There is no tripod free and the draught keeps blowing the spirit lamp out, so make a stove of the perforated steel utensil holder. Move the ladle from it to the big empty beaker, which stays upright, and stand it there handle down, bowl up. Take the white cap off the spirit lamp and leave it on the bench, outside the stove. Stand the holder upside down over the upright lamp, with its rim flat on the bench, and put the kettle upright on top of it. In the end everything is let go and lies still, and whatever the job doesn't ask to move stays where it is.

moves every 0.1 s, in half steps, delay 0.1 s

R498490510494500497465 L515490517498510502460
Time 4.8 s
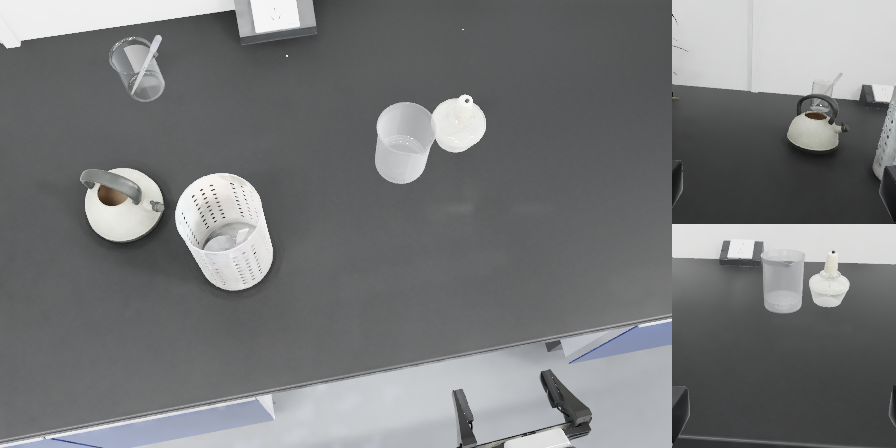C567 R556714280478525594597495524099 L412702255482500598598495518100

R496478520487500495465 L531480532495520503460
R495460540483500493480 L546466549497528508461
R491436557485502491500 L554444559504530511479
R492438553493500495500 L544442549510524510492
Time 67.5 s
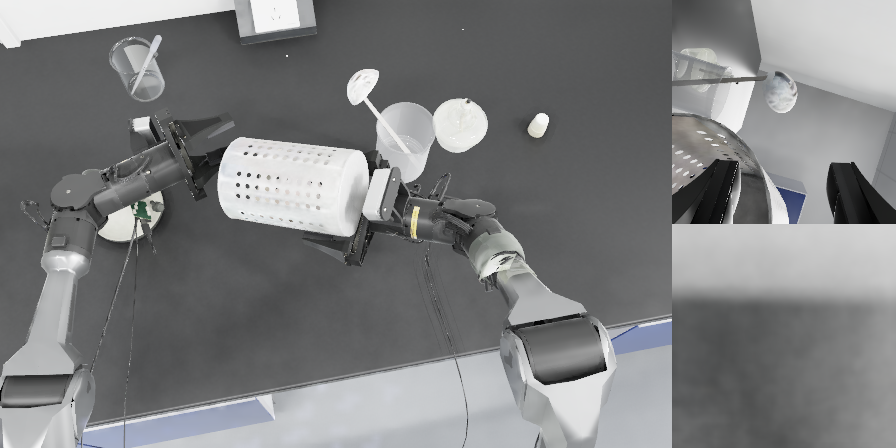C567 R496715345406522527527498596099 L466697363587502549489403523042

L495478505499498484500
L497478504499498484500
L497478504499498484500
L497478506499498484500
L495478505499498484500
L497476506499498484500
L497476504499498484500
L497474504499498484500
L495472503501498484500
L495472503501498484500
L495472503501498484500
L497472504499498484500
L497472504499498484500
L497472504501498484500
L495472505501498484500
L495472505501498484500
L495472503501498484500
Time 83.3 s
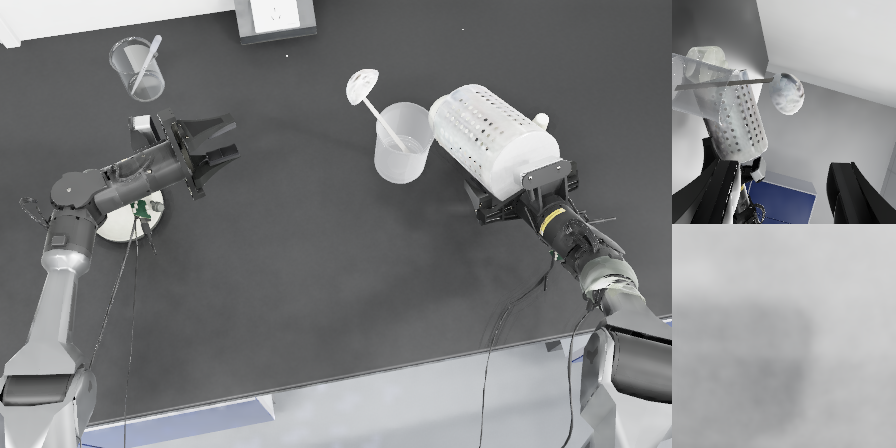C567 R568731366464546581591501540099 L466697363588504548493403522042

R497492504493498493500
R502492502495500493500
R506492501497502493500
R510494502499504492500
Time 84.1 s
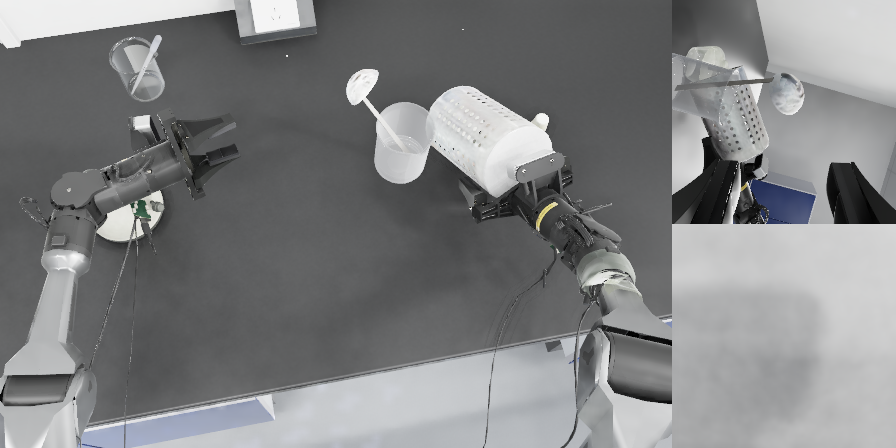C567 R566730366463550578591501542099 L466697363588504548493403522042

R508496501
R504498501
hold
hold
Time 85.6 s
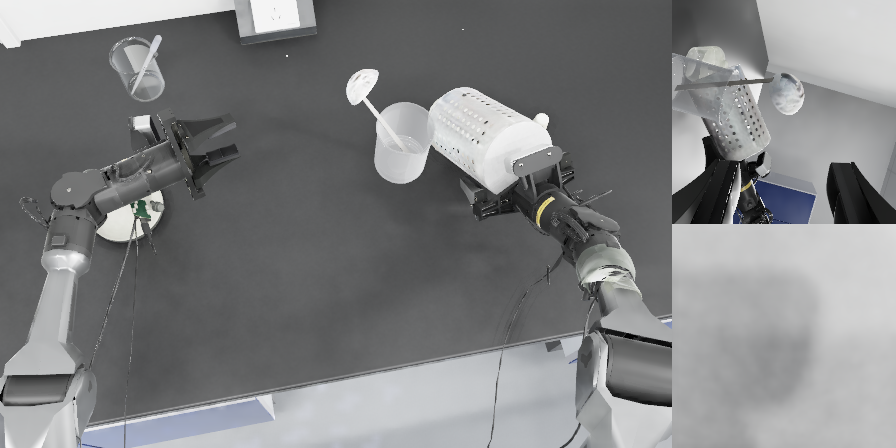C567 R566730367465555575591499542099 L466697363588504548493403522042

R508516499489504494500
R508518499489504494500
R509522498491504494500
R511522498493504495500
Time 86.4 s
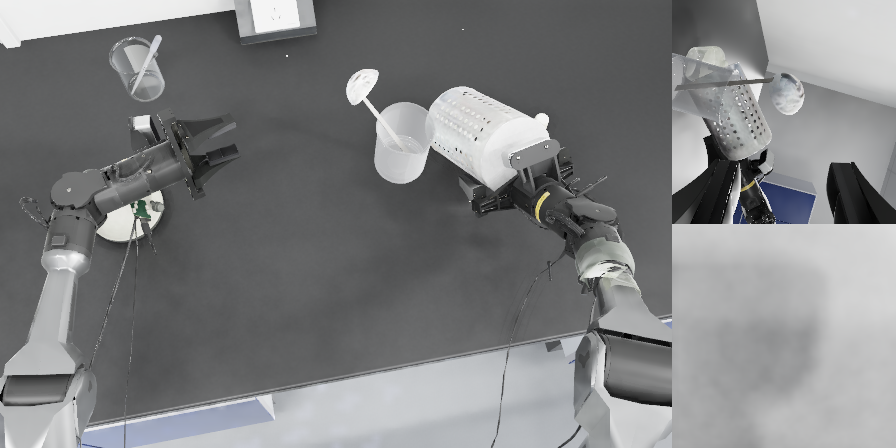C567 R566730367466559573590500543099 L466697363588504548493403522042

R511520498496504497500
R509518498
R507516497
R503512496
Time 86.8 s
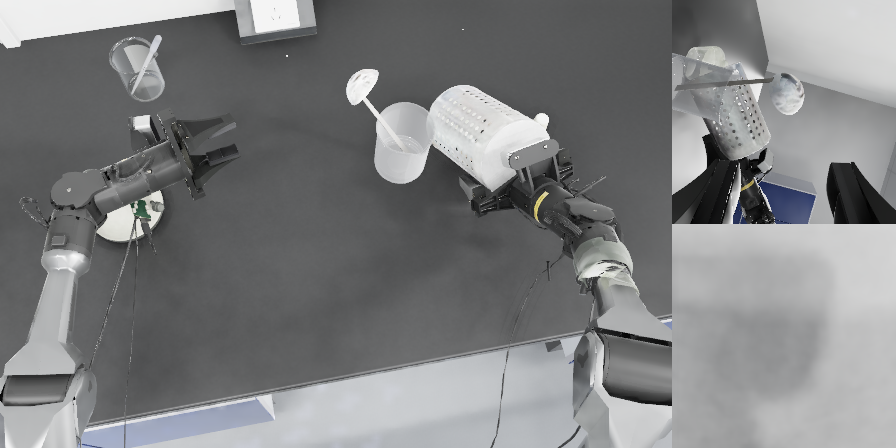C567 R567731367467560573591499542099 L466697363588504548493403522042

R501508496
hold
hold
hold
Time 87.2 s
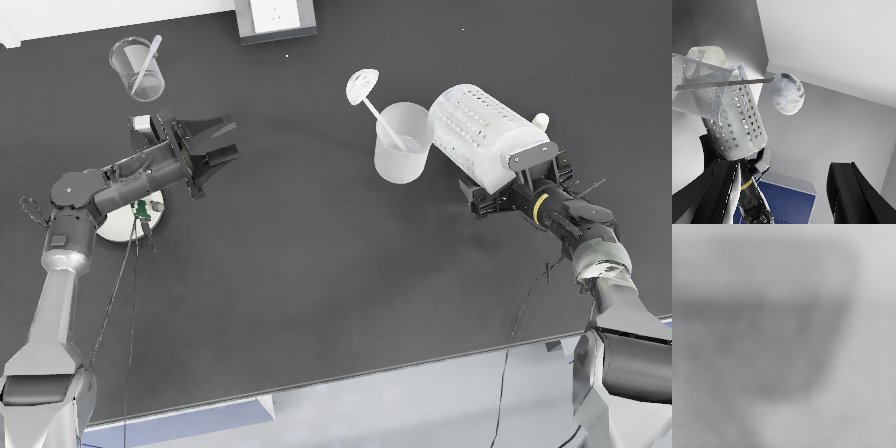C567 R567732367468560573591499541099 L466697363588504548493403522042

hold
R501498496
R503496494
R503492492
R504488491
R504484491
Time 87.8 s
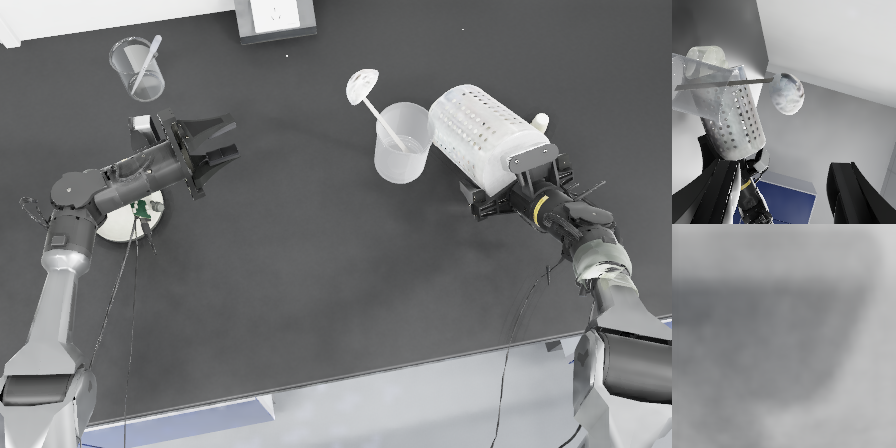C567 R567733366468561572591500541099 L466697363588504548493403522042

R504480491
R503480492
R503480496
R502482498
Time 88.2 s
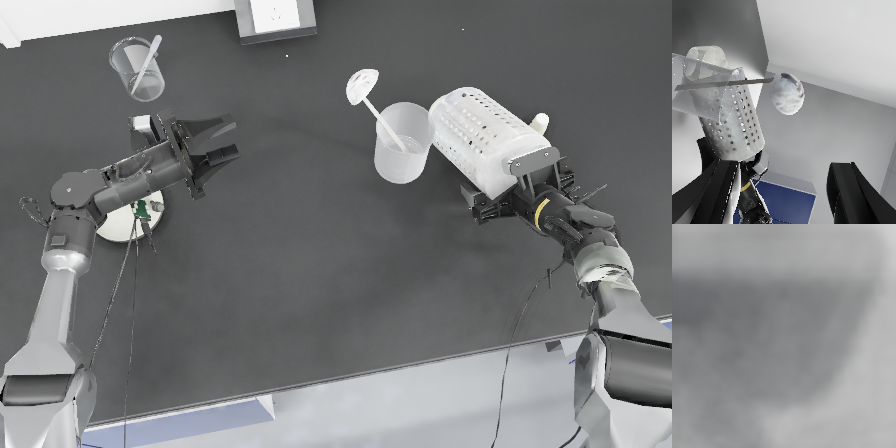C567 R567733365468561572591500541099 L466697363588504548493403522042

R502482498
R502482498
R502482498
R502484500
R500490500
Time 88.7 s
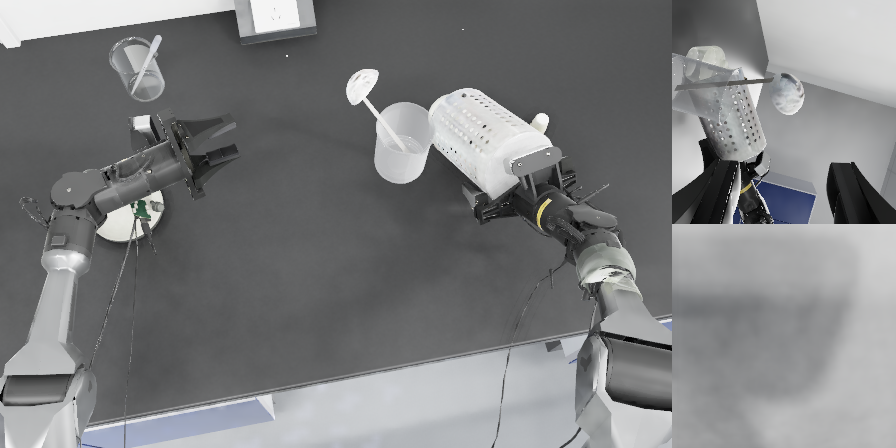C567 R568731365468561573591499541099 L466697363588504548493403522042

R500494500
R500496502
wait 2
R497496508
R493494515504500501500
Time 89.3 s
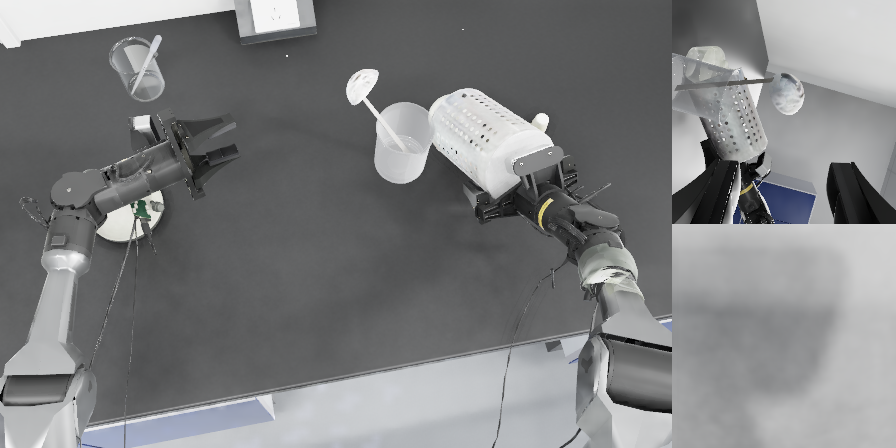C567 R568731364467561573591500541099 L466697363588504548493403522042

R492484521
R487480524508500503500
R487478524508500503500
R488482520506500503500
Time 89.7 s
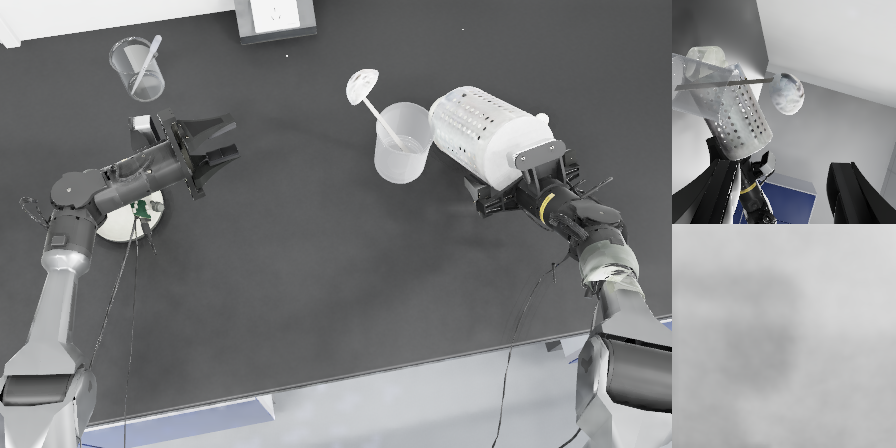C567 R568728367467558575591499541099 L466697363588504548493403522042

R489492514
R490498510
R493504507
R493504507
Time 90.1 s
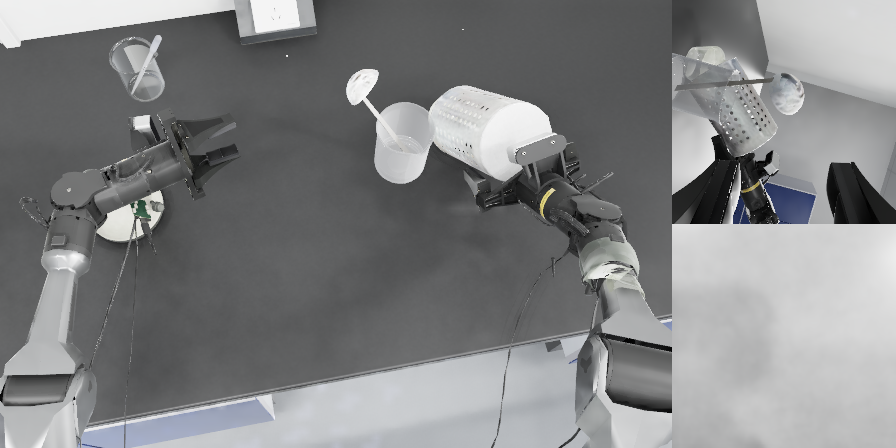C567 R568726368467557575591498541099 L466697363588504548493403522042

R493504507
R493504507
R493504507
R495506503
R498508502
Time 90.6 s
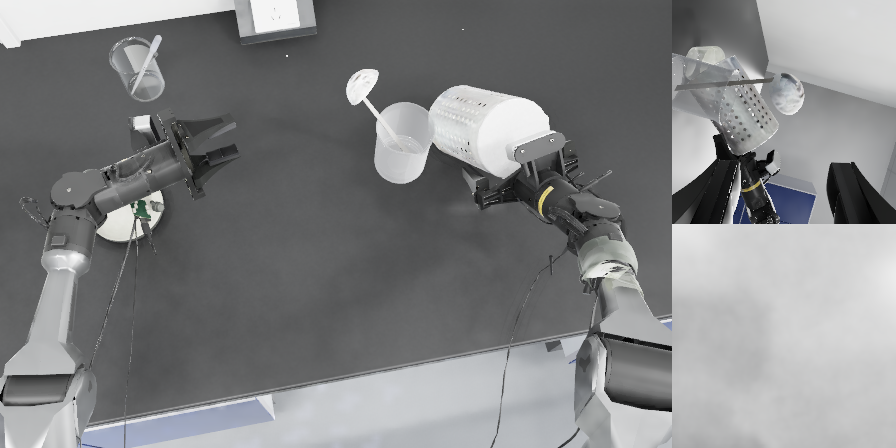C567 R567725369467556576591498541099 L466697363588504548493403522042

R500508500
R500508500
R502506498
R502506498
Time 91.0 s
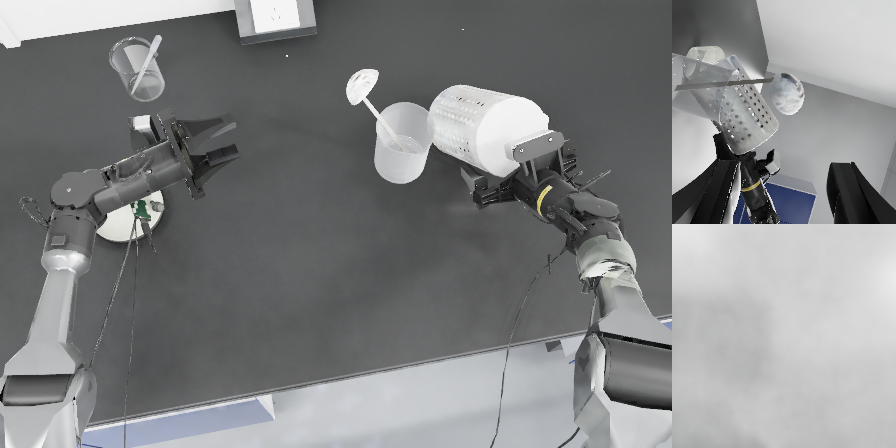C567 R566726369466556576591499541099 L466697363588504548493403522042

R502504498
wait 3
R500496502500500500500
R497488504502500500500
R497484506504500501500
R497482508506500501500
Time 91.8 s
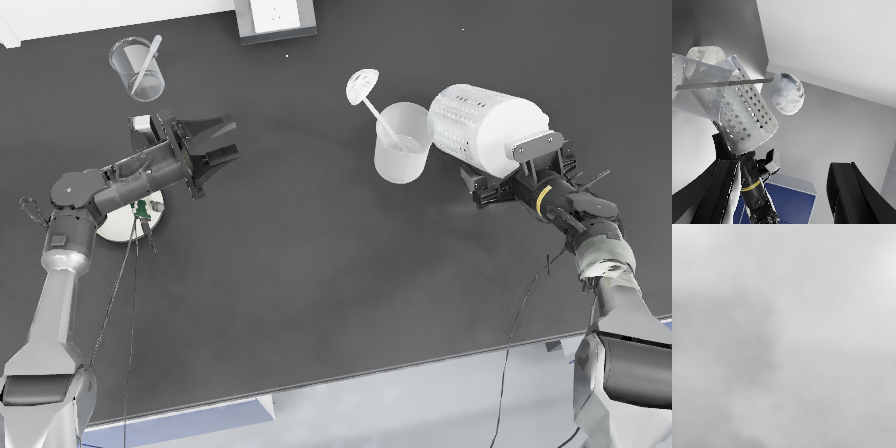C567 R566726369467556576591499541099 L466697363588504548493403522042

R497482508
R497484508
R497484506
R497484506
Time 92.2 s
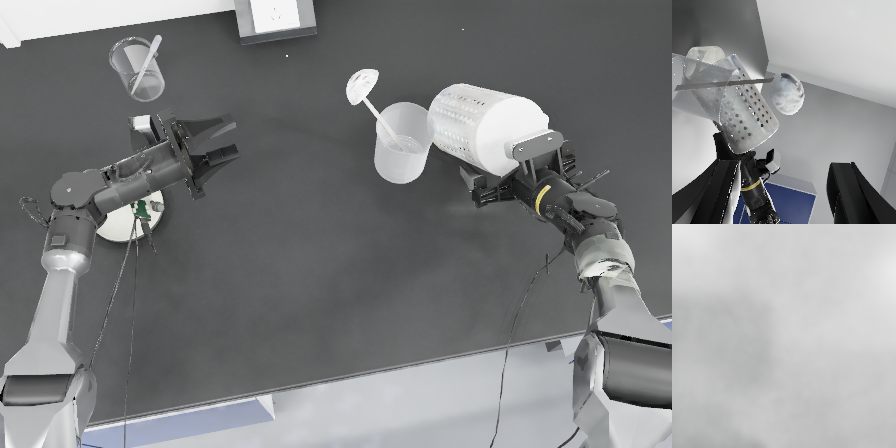C567 R566726370467556576592500540099 L466697363588504548493403522042

R497484506
R497484504
R499486504
R499488504
R500490502
R500492500
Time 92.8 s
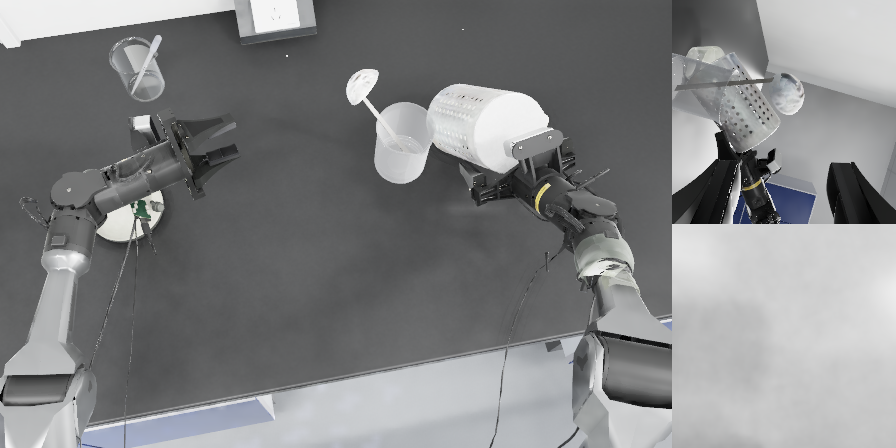C567 R566724370467555577592499540099 L466697363588504548493403522042

R498496498
R498496498
R498496498
R498498498
R498498498
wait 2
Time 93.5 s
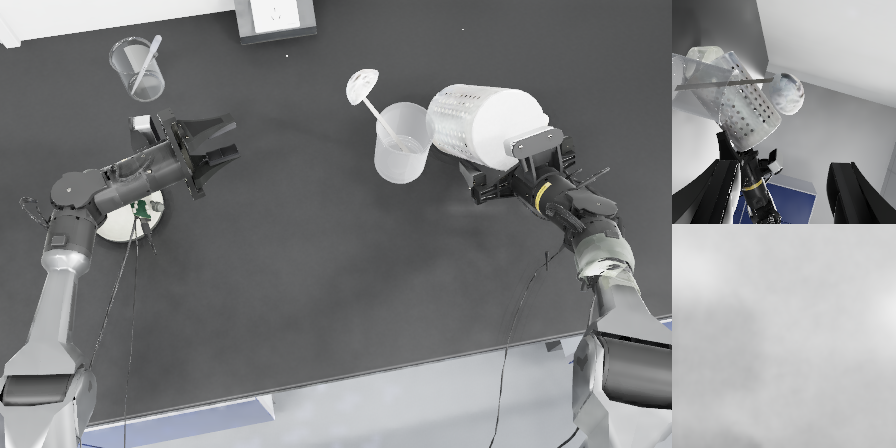C567 R565724370466554577591499541099 L466697363588504548493403522042

hold
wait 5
R500502500500500500495
R500502500500500500495
R500504500498500500495
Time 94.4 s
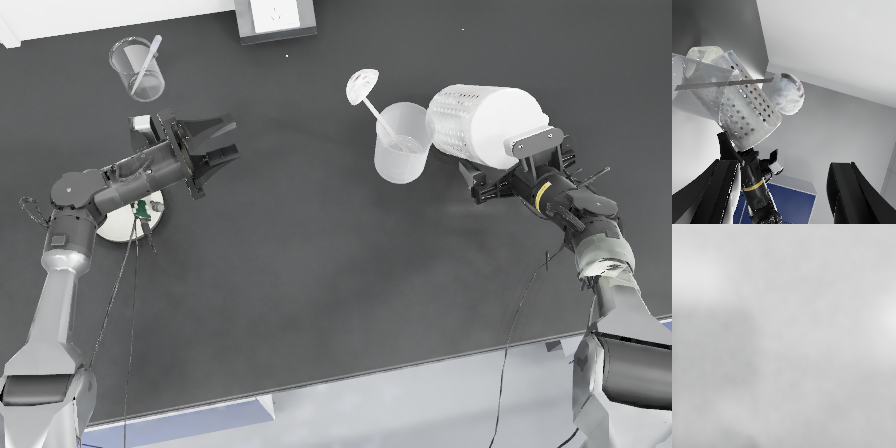C567 R565723370466554577591499541099 L466697363588504548493403522042

R500502500498500500508
hold
hold
hold
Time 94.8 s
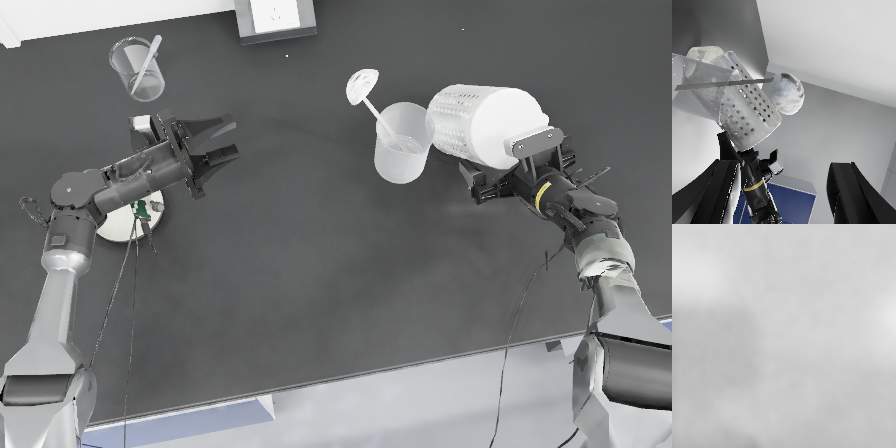C567 R565724370466554577591499541099 L466697363588504548493403522042

hold
hold
R499496508502500500500
R495492515
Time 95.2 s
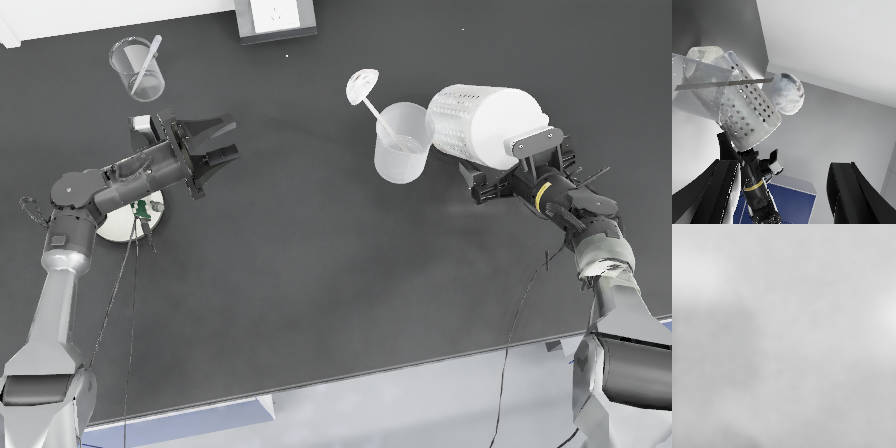C567 R565724370466555577591499541099 L466697363588504548493403522042

R492488523504500503500
R491486529506500503500
R488488530506498503500
R488492530506498503500
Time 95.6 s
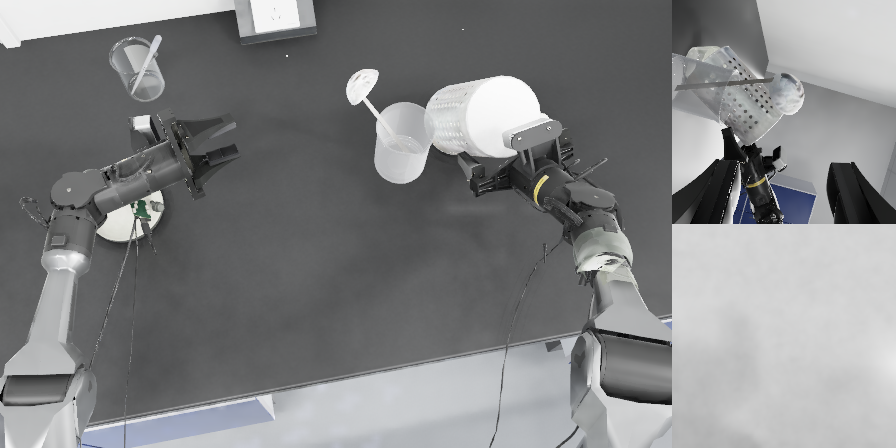C567 R564721374465552578591499541097 L466697363588504548493403522042

R488494530
R487500528504500503500
R487502528504500503500
R489502528504498503500
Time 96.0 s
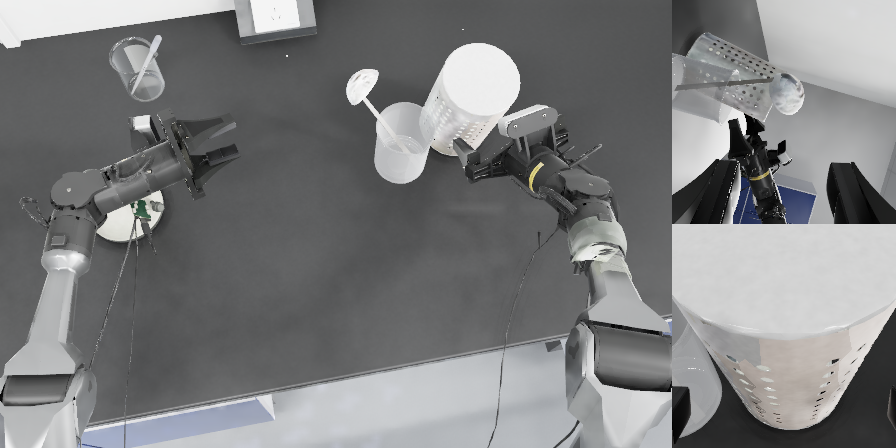C567 R562720379464550579590499543097 L466697363588504548493403522042

R490500531506500503500
R490500531506500503500
R492500521
R492500519
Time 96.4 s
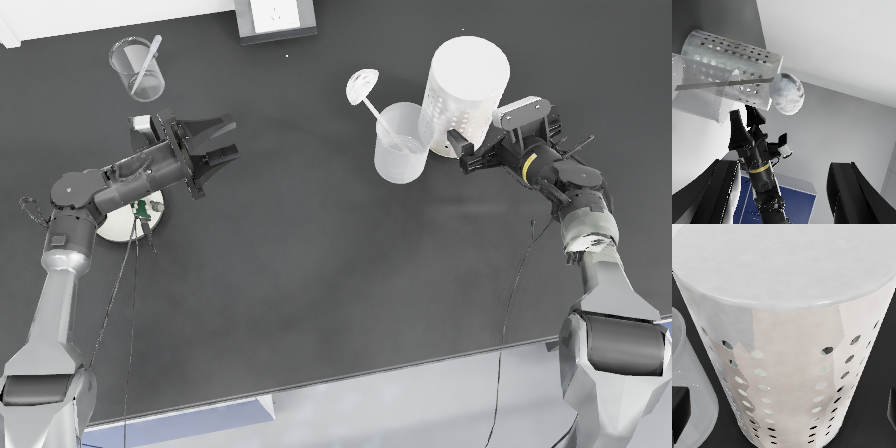C567 R560721383462548579590499544097 L466697363588504548493403522042

R495498517
R494498519504502503500
R497500516
R497500516
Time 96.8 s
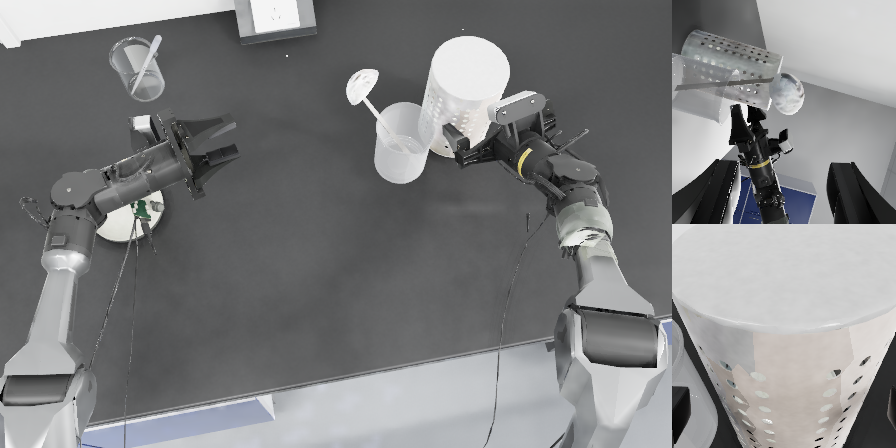C567 R559721385461547580590499544097 L466697363588504548493403522042

R497498518
R499496514
R502498509
R505500505
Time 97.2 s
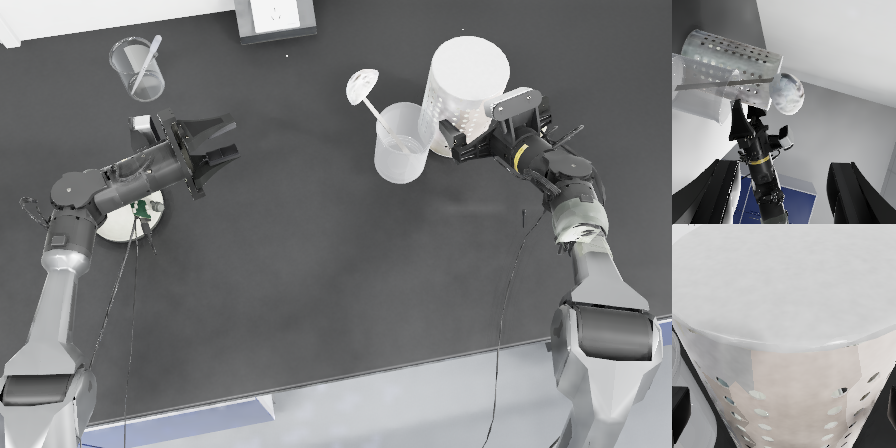C567 R558721387461546580590500544097 L466697363588504548493403522042

R506500503
R506498503
R506496503
R506496503
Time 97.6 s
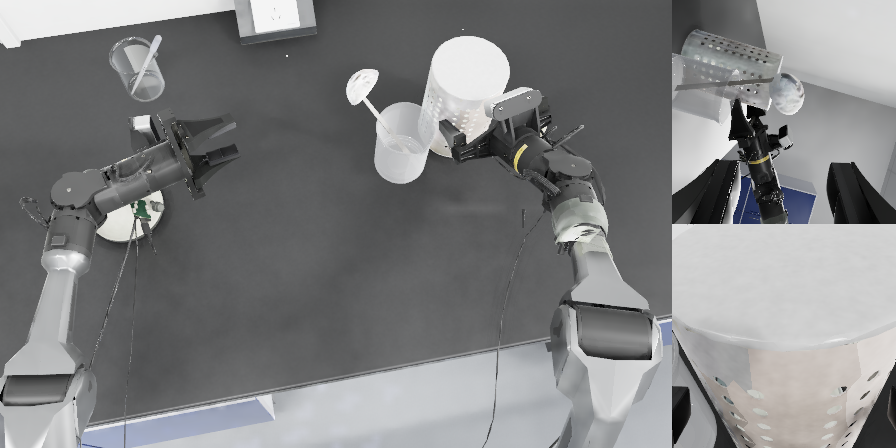C567 R558721387461546580590500544097 L466697363588504548493403522042

R504496503
R502496502
hold
hold
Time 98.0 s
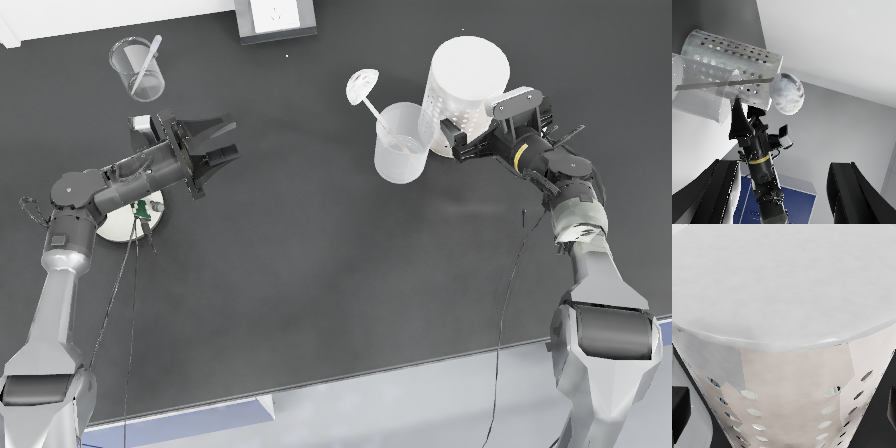C567 R558721388462546580590499543097 L466697363588504548493403522042

hold
R507492485502498502514 L489492492500500502500
R512488470 L478484486497498506500
R515480450503496505500 L468476476496496509500
R528472438505498505500 L459472470496496511500
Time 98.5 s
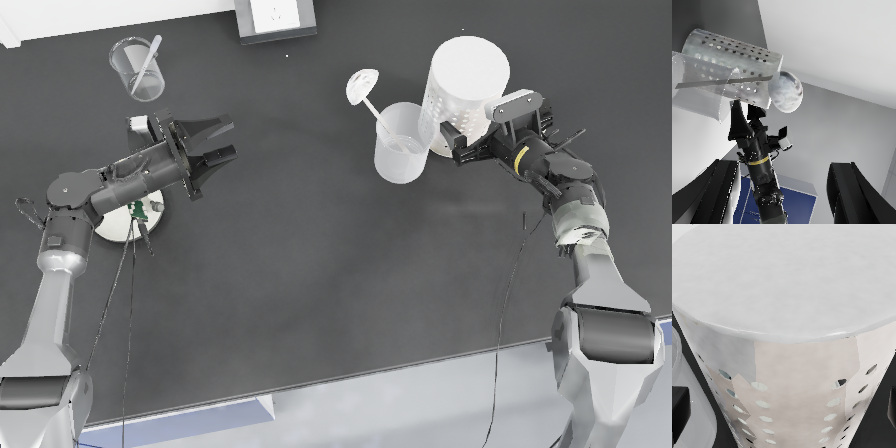C567 R559720384461546580590499544097 L464695361587507549494403523042

R513468427509496508500 L454474465496494511500
R494468420508494510500 L452480461494494511500
R481474429506492509500 L460488464494496509500
R458480439506490509460 L463494467494496509500
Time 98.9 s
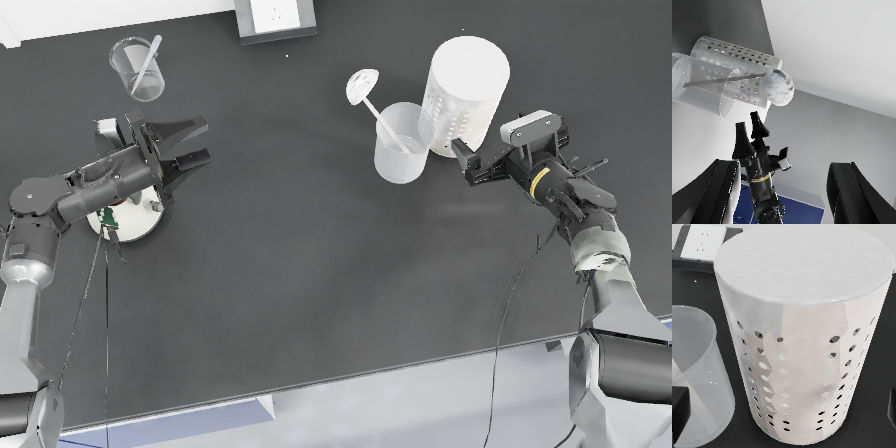C567 R560714373460541582590499545097 L456688356584512553499403525042

R439484444506488509460 L465500467494496509500
R423488445506486511473 L464502465494496509500
R434494459504486511492 L474508475495498507500
R429494469504486511500 L476508477495498505500
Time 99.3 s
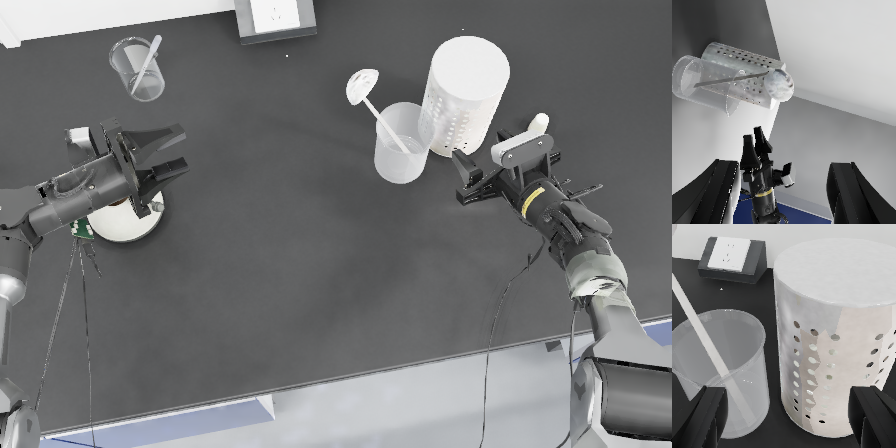C567 R552711365457538582588499547057 L451685351582516555502403526042

R418494473506484511500 L476510473493498505500
R408494471506484511500 L473510469493498505500
R425498476504486509500 L478512478495498505500
R425500478504486509500 L479514480495498505500
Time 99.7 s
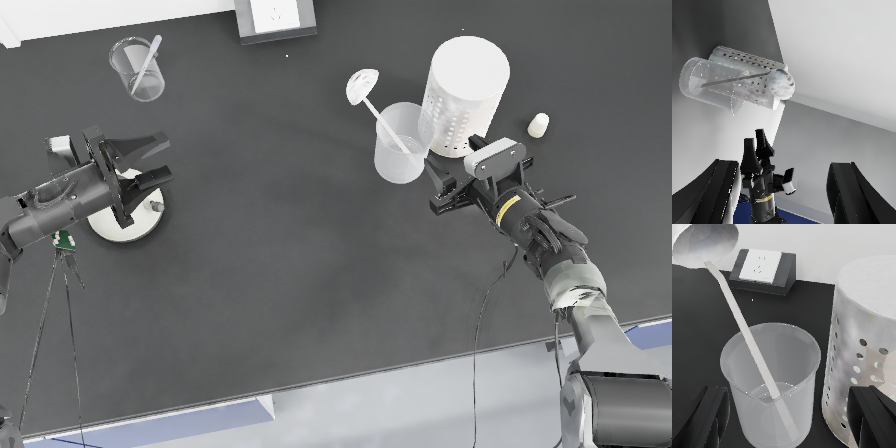C567 R541709362451534580586499552057 L446683346580519557504404527042

R418502479504486509500 L478516478493498505500
R408502479504484509500 L474516473493496505500
R428502483502486509500 L479518480493498503500
R428504483502486509500 L479520480493498503500
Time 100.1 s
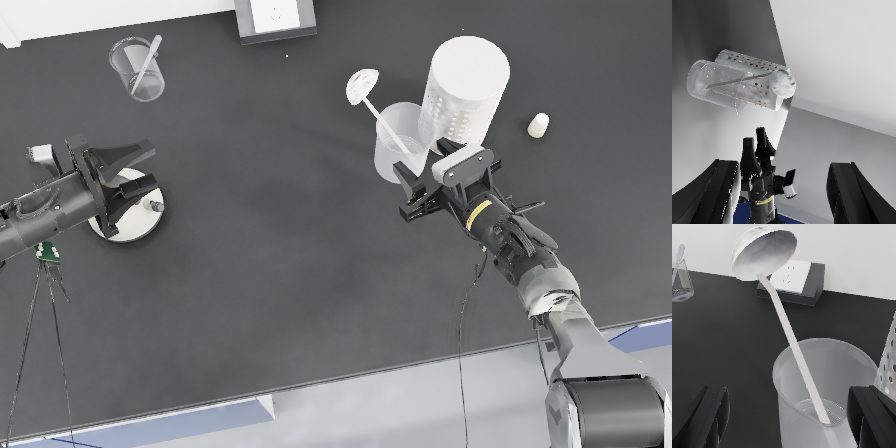C567 R529708360447531579583500556057 L443681342578521559505404527042

R420508483504486509500 L477522480493498503500
R408510483504484509500 L474522475493496505500
R425512486502486509500 L481522482493498503500
R425518488502486509500 L481522482493498503500
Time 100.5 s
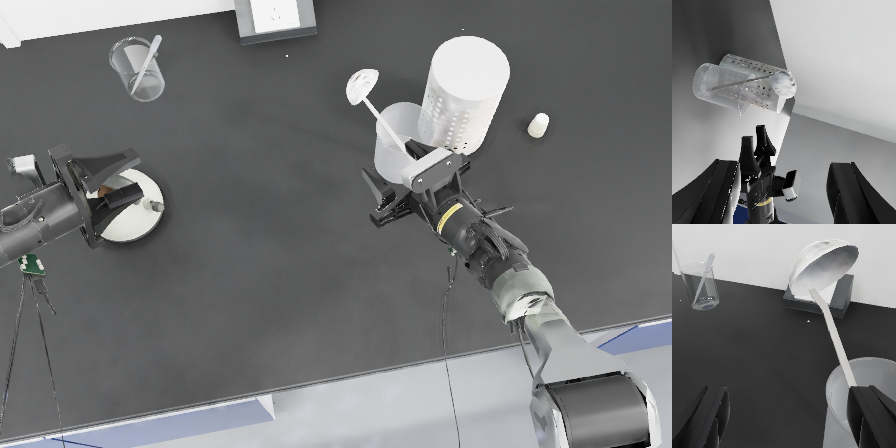C567 R517708358443529577580500560057 L439680338576523561506404528042

R418514491504486509500 L479524480491498502500
R406514491506484509500 L474526475491496504500
R426508492507486507500 L481526482491498502500
R424508492507486507500 L481528482491498502500
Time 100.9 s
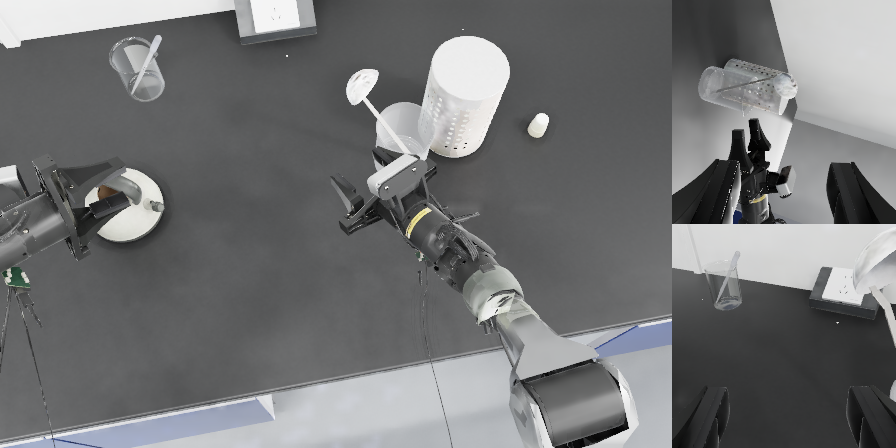C567 R506711357439528574578501563057 L436678334573524563507404528042

R418506491508486510500 L479528480491498502500
R406508491508484510500 L476530477491496502500
R427506491508486510500 L481530484491498502500
R425504490508486510500 L481530484491498502500
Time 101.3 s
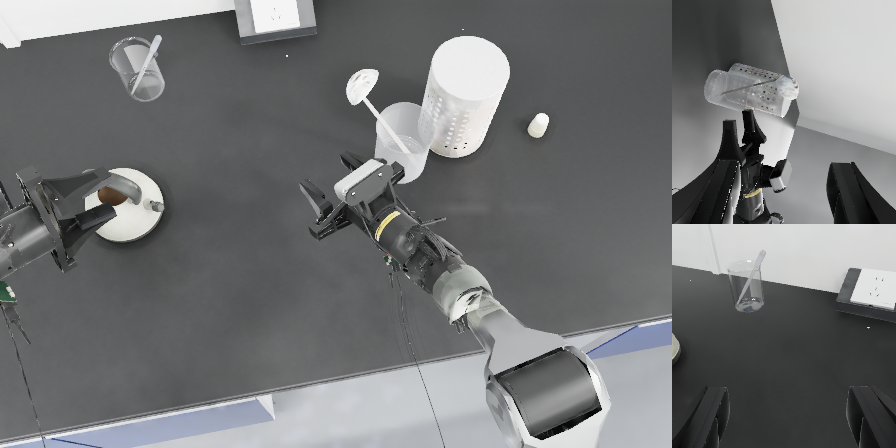C567 R494713356436527572575502566057 L433677330571526565508404528042

R419504489510486510500 L479532482491496502500
R407502487512486510500 L476532477491496502500
R427498489510488510500 L481534484492498501500
R427498487512488510500 L480534486490498500500
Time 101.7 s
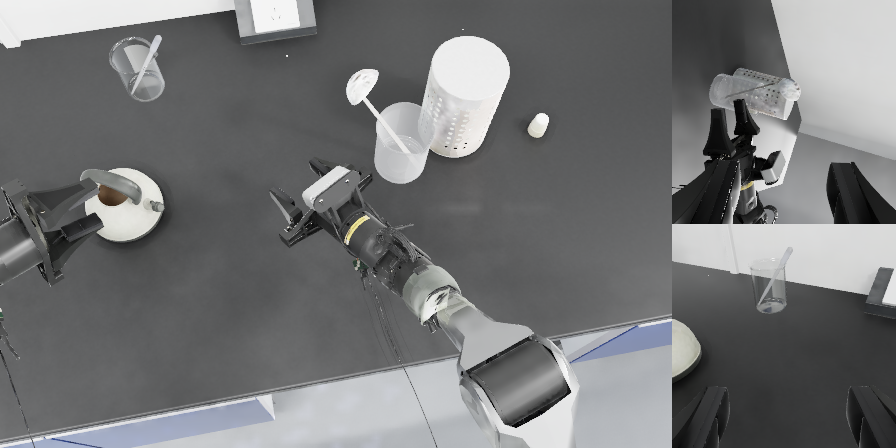C567 R483717354433526569572502569057 L430676326569527568509405528042

R421496487512488510500 L479536484490496500500
R409498485514488511500 L475534479489496502500
R429492487514488511500 L480536486490498500500
R428492485514488511500 L480536486490498500500
